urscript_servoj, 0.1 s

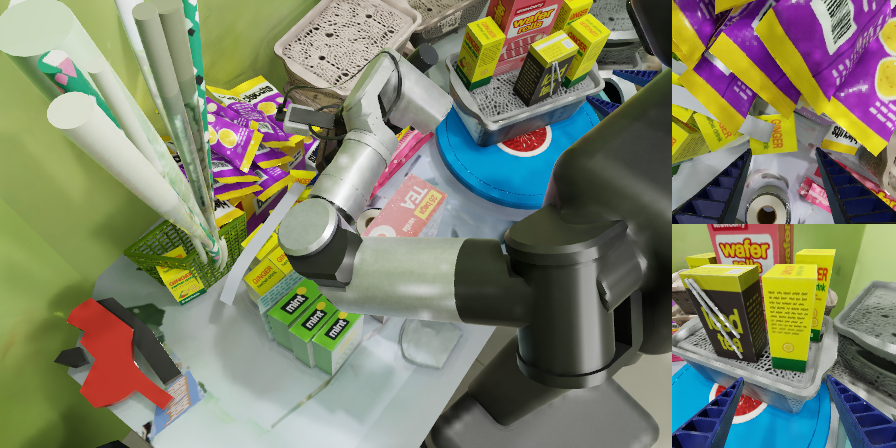R joints 63 -20 -8 -134 42 -19 -24, 218 -322 160, 96 8 -26, 8 -100 0, 84. L joints -59 41 -52 -106 34 107 -15, 439 191 126, 41 34 -84, 66 -75 1, 66. Camera -19 517 1014, 35 -29 -89, -64 -77 0
servoj([1.1076, -0.3442, -0.1447, -2.3464, 0.7269, -0.3329, -0.4235]) # right
rq_move(47) # right
servoj([-1.0216, 0.7171, -0.9118, -1.8504, 0.5903, 1.8669, -0.2572]) # left
rq_move(93) # left

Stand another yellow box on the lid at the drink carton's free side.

rq_move(45) # right
servoj([-1.0380, 0.7262, -0.9421, -1.8081, 0.6097, 1.8647, -0.3262]) # left
rq_move(92) # left
